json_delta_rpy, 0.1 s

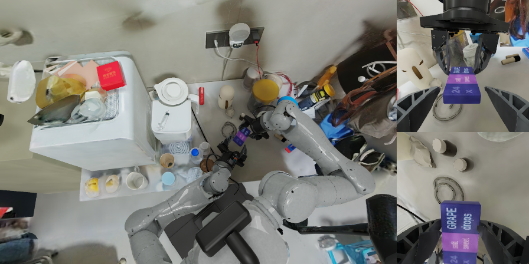R 261 -370 104, 29 27 -92, -90 -24 -35, 52. L 245 -314 108, 34 -89 -30, -92 -25 -30, 69. Camera 124 19 1033, 28 -21 -94, -61 -79 0

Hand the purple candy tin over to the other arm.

{"right": {"position": {"x": 0.2, "y": 0.2, "z": 0.2}, "grip": 0.13}, "left": {"position": {"x": 0.4, "y": -1.0, "z": 0.3}, "rotation": {"roll": 0.3, "pitch": 0.0, "yaw": 0.2}, "grip": 0.37}}
